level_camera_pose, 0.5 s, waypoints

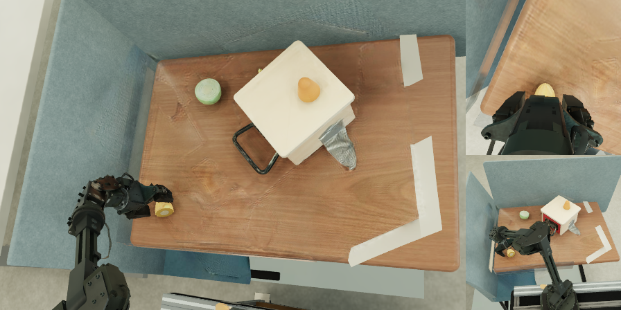R -439 750 143, 14 99 1, 91 -13 40, 48. Camera 784, -34 90 27, 94 35 0
R390688286514599501591487540048

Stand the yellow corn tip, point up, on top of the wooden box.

R392691286515599500591486539049
